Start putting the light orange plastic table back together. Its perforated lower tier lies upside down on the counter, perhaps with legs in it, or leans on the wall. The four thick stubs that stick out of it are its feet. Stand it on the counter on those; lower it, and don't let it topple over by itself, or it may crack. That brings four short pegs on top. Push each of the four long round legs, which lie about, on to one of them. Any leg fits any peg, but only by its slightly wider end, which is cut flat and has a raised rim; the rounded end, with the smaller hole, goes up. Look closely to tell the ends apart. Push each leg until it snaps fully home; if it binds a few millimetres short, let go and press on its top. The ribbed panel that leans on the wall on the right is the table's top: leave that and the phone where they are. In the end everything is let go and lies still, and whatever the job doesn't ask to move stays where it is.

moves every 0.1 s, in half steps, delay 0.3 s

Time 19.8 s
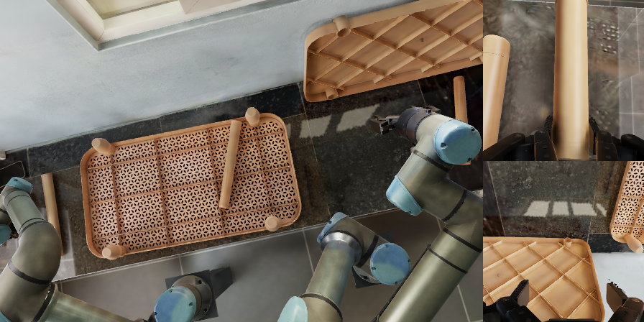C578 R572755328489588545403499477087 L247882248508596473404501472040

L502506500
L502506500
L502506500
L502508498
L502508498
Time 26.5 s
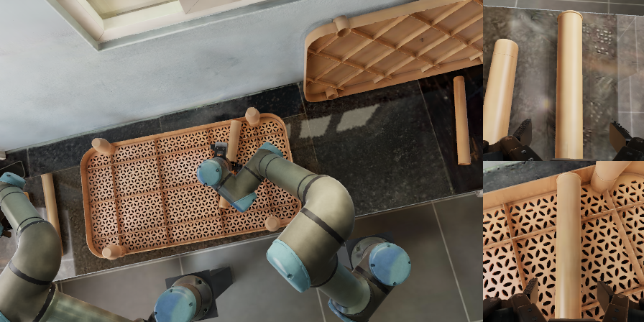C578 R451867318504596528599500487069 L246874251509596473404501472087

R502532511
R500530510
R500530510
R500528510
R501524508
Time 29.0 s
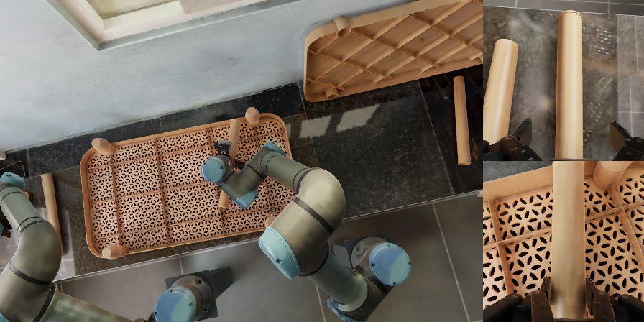C578 R452873321504596527599499487041 L246874251509596473404501472087

R498478502
R500490502
R500496502
R498496502
R498496502
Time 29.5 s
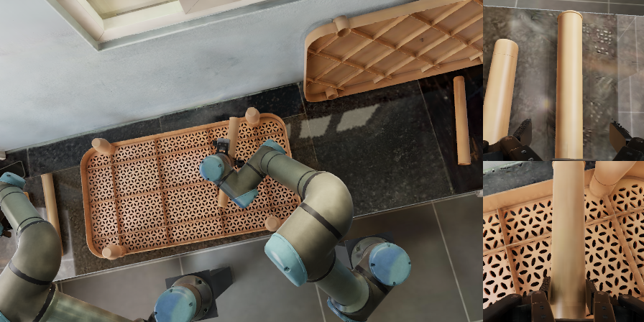C578 R452867321504596527599499487041 L246874251509596473404501472087

R498496502
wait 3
R490458498504508513490
R473370489509526540490
R466292474513538565490
R475306471510534561490
R489398482504518533490
R499476496501506508490
hold
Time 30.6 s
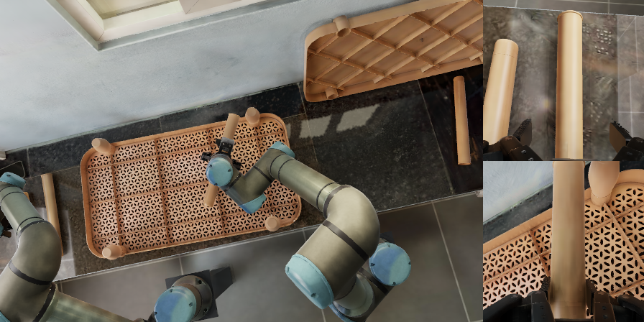C578 R447837317480591535590531470041 L246874251509596473404501472087

R502504500
R500504498
R500504498
hold
hold
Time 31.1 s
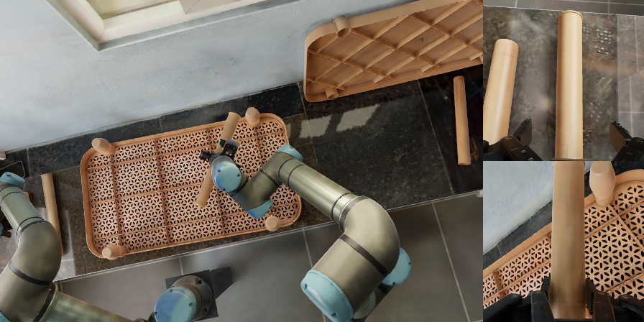C578 R446834317477590536588535468041 L246874251509596473404501472087

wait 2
R512508510498504500490
R548522537494520499490
R601546574489542496490
R655566600483564495490
R702582612479582492490
R742590605477596492490
R770594585477606490490
R785592555477610492490
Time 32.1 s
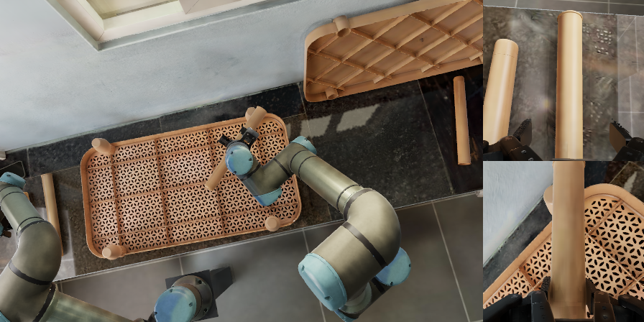C578 R466843330490594533576529441041 L246874251509596473404501472087

R784586523477612490490
R770578490477608490490
R744568463479602490490
R708558447481592491490
R666544441485578491490
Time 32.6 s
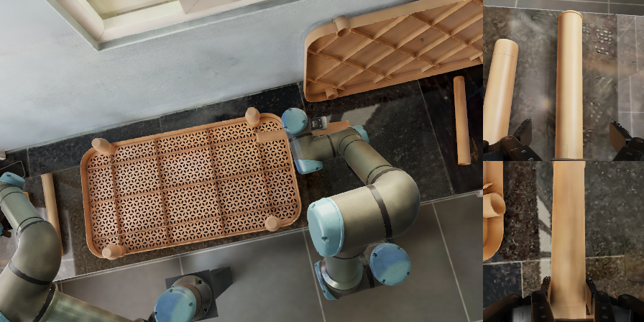C578 R535865344519598508496509400041 L246874251509596473404501472087

R619532447487558492490
R571518464493534495490
R529508483496514497490
R507502493
hold
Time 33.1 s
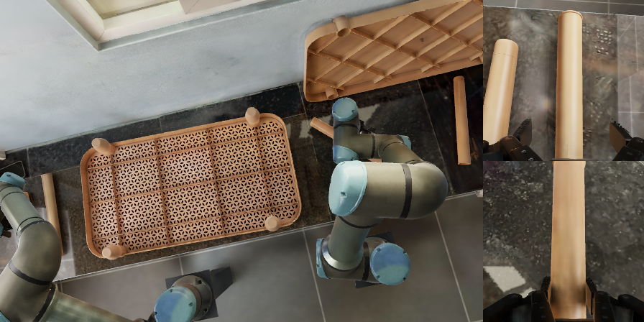C578 R569874333523596485445500416041 L246874251509596473404501472087

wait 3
R502508500
R502514502
R502518500
R500516500
R500516500
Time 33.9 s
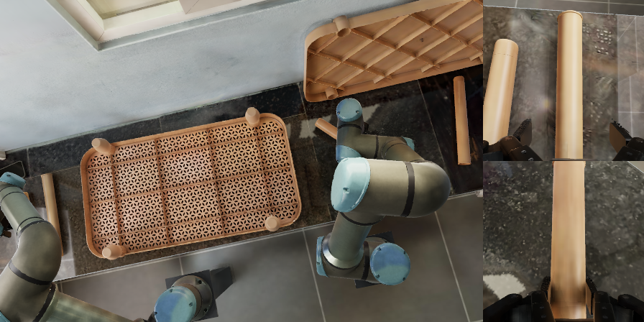C578 R571876332524596483442500419041 L246874251509596473404501472087

R500516500
R500514500
R500510500
R500510500
R500510500
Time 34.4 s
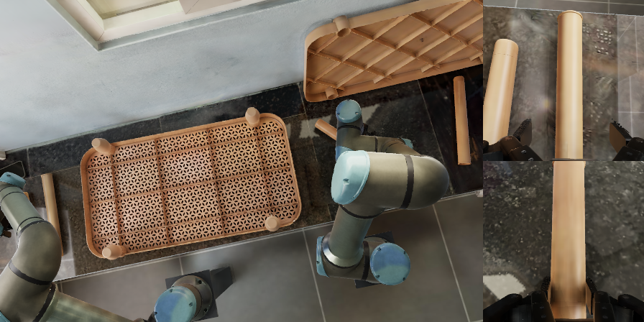C578 R572880332524596483442500419041 L246874251509596473404501472087

R500510500500502502490
R500508500
R500506500
R500506500
R500506500
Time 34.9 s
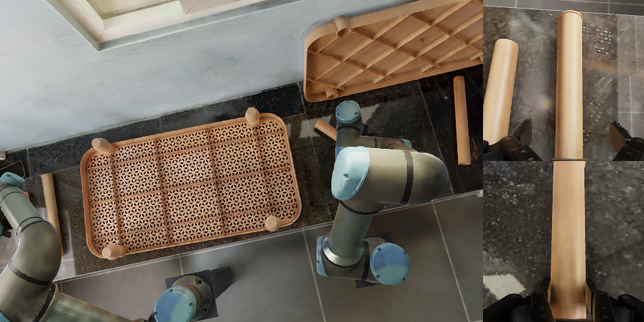C578 R572882332523596483441500419041 L246874251509596473404501472087

R500506500
R500506500
R500506500
R500506500
R500506500
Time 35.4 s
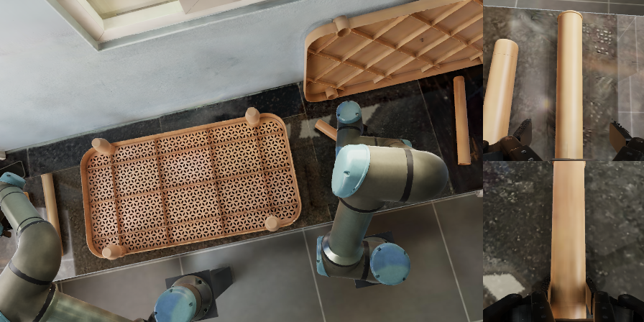C578 R572883332523596483441500419041 L246874251509596473404501472087

R500506500
R500506500
R500506500
R500504500
R500504500
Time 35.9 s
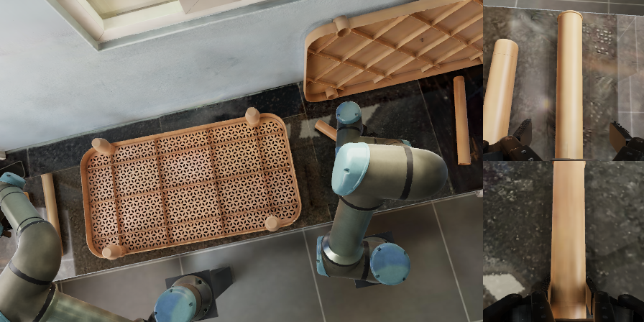C578 R572884332523596483441500419041 L246874251509596473404501472087

hold
hold
R502500500500500500521
R502500500500500500521
R497488504500500500540
R495478505500500500540
